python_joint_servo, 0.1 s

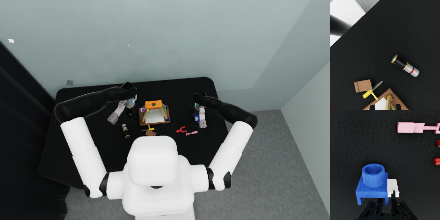R joints 96 39 -126 -71 -47 -47 23, 510 -273 42, 16 3 -99, -17 99 1, 15. L joints -126 16 144 -84 41 -63 -1, 427 148 192, -12 0 -99, 57 82 -7, 42. Camera -132 -21 1238, 50 -3 -87, -6 -100 0
right.servo_j([1.672, 0.673, -2.197, -1.245, -0.828, -0.813, 0.403])
right.gripper.move(0.015)
left.servo_j([-2.196, 0.281, 2.509, -1.471, 0.710, -1.097, -0.017])
left.gripper.move(0.042)

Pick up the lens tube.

right.gripper.move(0.014)
left.servo_j([-2.193, 0.302, 2.589, -1.491, 0.486, -1.039, -0.200])
